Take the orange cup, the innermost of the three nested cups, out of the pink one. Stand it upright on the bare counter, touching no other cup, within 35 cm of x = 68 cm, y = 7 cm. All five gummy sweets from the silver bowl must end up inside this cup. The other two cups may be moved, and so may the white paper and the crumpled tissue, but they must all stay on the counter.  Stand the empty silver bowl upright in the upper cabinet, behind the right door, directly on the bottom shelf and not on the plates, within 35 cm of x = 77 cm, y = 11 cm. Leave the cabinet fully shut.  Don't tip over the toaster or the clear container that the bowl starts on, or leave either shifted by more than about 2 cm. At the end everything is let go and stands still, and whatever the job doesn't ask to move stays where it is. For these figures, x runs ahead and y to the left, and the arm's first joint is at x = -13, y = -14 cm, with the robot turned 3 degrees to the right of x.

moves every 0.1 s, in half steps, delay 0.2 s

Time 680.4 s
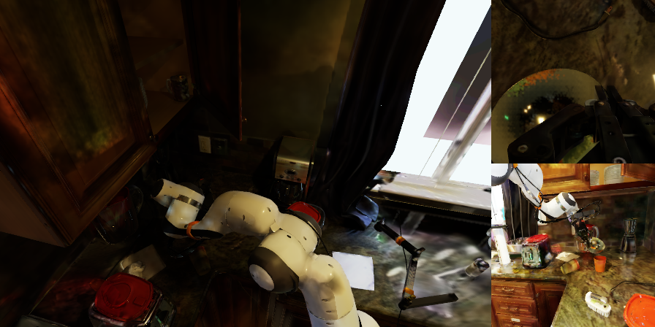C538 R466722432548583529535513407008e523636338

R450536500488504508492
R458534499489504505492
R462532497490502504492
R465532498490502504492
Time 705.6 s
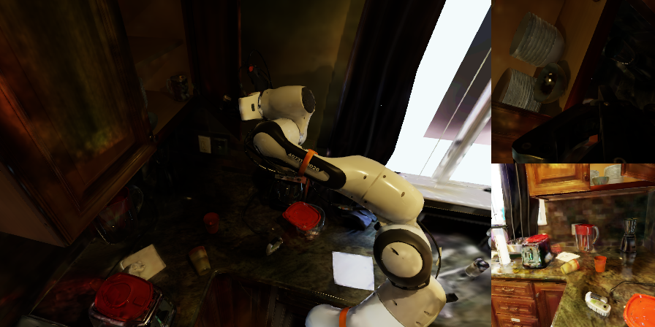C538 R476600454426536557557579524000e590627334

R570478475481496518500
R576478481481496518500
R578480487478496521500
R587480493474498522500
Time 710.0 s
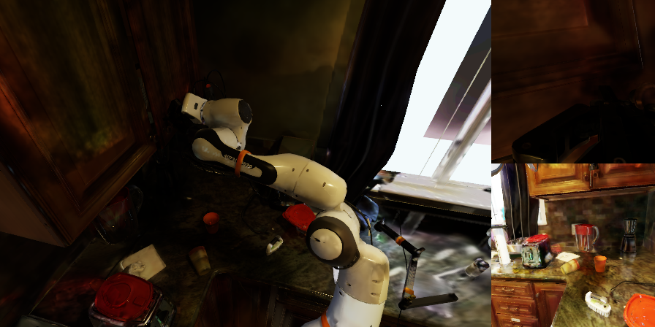C538 R425609455417531547522595477000e555631348

R480490505
R481492504
R481494504
R484496504
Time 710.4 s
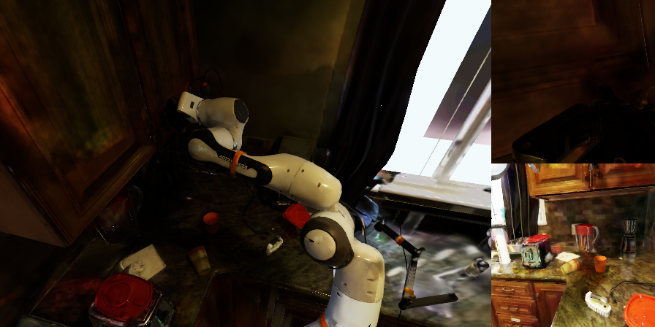C538 R423608456417530548522595478000e552632348

R486498502
R487498501
R487498501
R490498501
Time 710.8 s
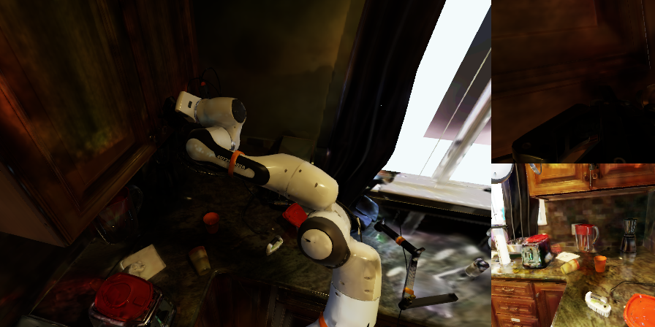C538 R421607456417529548521595478000e550633349

R492498500
R494500500
R494500500
R494500500
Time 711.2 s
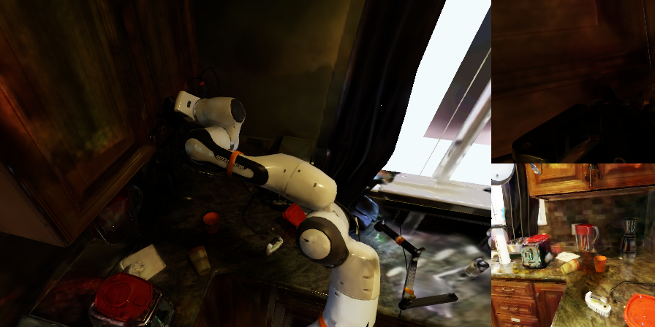C538 R420607456417530548521595478000e549633350

R494500500
R493500498
R493500498
R494500497
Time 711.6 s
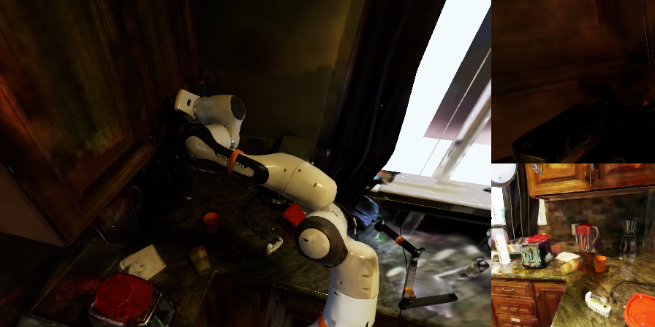C538 R420607457417531547523595477000e549634350

R493500496
R493500496
R520500484499498501540
R546498470499498501540
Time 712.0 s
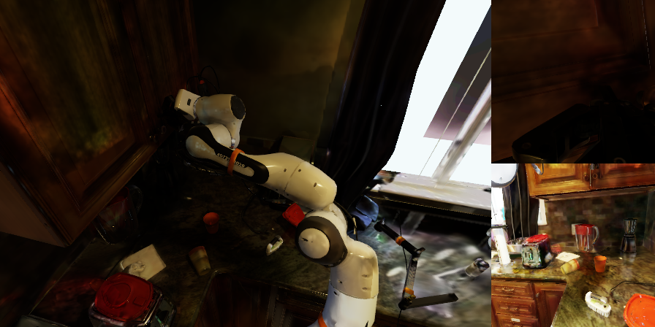C538 R420607457417531547523595477000e549634350

R552498468500498500540
R569504462501500499540
R569512460503502497540
R566518457504504496540
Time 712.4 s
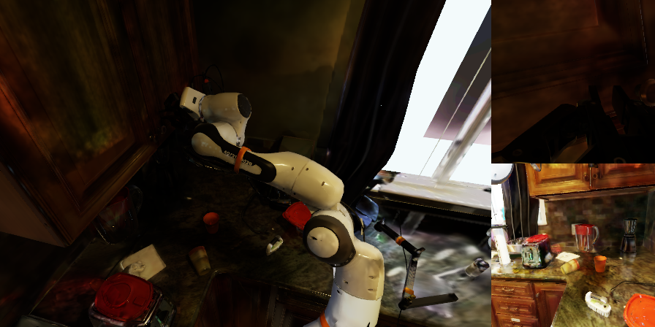C538 R425604455416530545521595476024e554632349

R548524466504504493540
R539528471504506493540
R532528475506504495533
R532524478504504496525
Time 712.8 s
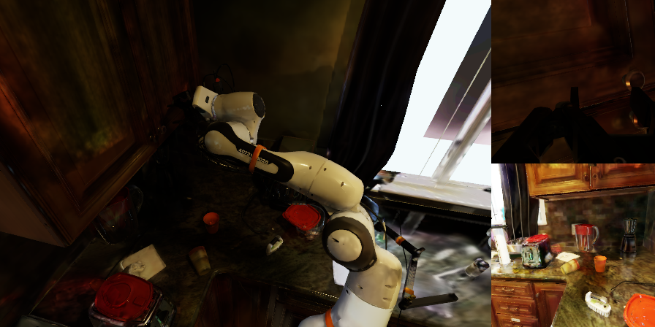C538 R434603450415530544521595476059e563628345

R530522482504504496516
R527520485504506496507
R522518485506506497500
R519518485506504497500
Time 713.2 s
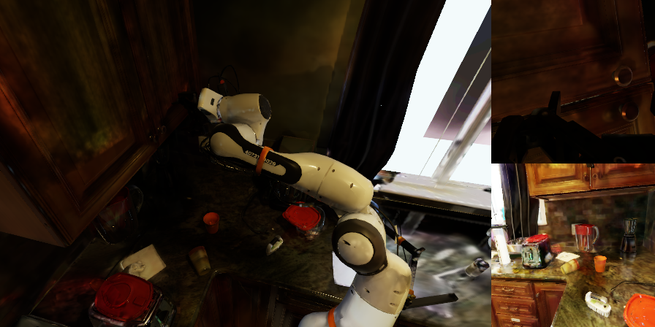C538 R438603448415531544522594476088e568627342

R519518485506504497500
R517518489504504499500
R512518492504504499500
R506518495504504499500
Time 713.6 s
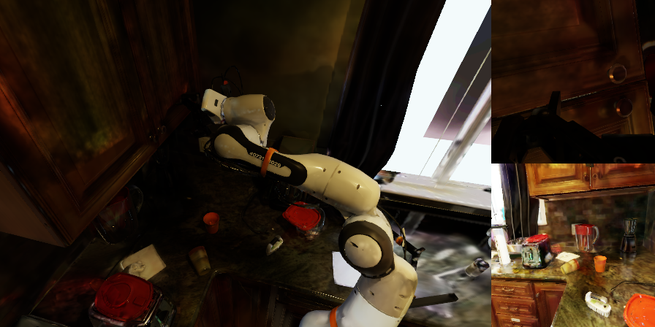C538 R441603446416531544522594476088e571626340

R503516494504504499500
R502514496504504499500
R502514496504504499500
R501514499504504499500
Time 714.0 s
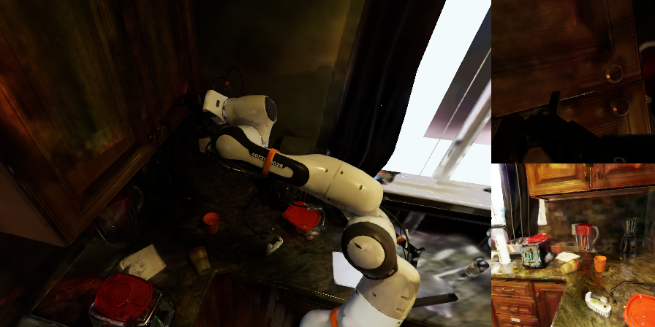C538 R442604446416531544522594476088e572626339

R501510499
R500504500
hold
R500496500
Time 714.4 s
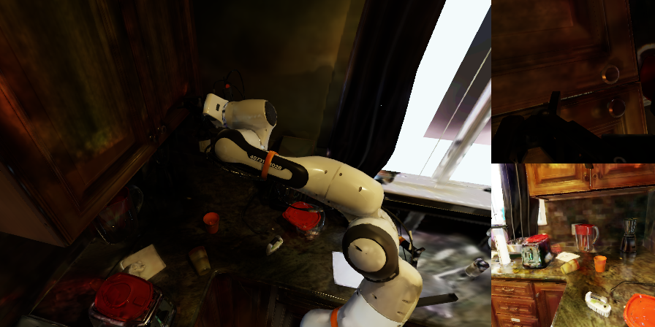C538 R442606445416531546522595477088e572625337

R500496500
R500496500
hold
hold
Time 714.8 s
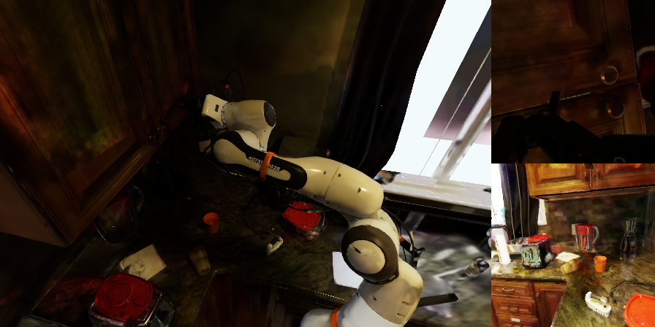C538 R442606445417531547523595478088e572624336

hold
hold
hold
hold
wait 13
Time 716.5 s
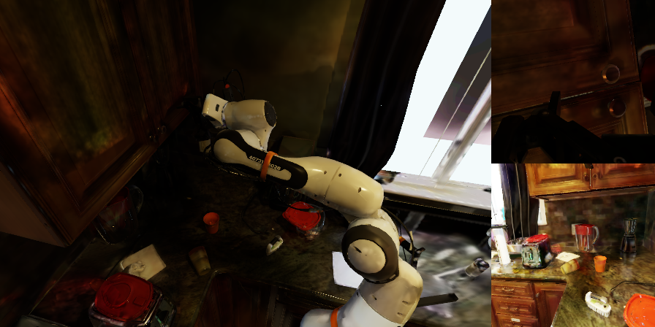C538 R442606445417530546522595477088e572624337

hold
hold
hold
hold
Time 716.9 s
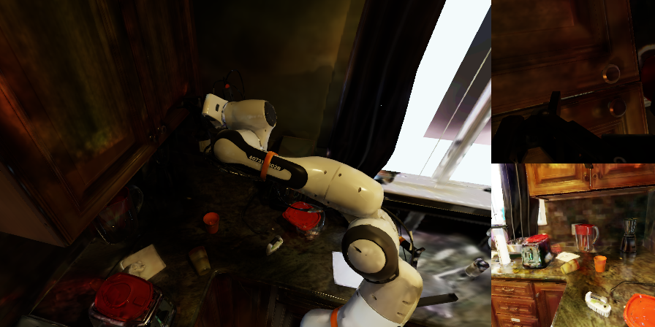C538 R442605445417530546522595477088e572624337

hold
hold
hold
hold
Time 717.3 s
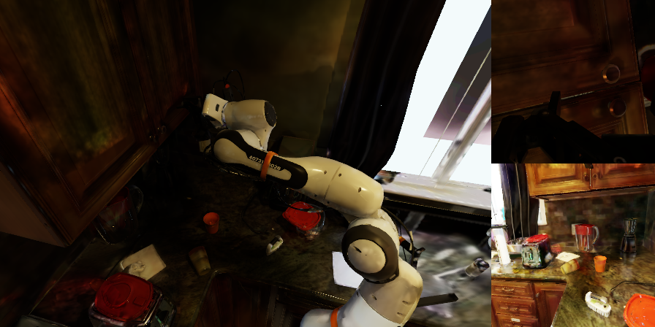C538 R442605445417530546522595477088e572624337

hold
hold
hold
hold
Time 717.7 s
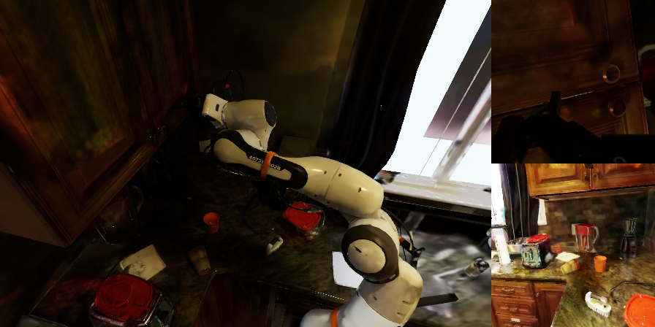C538 R442605445417530546522595477088e572624337

done
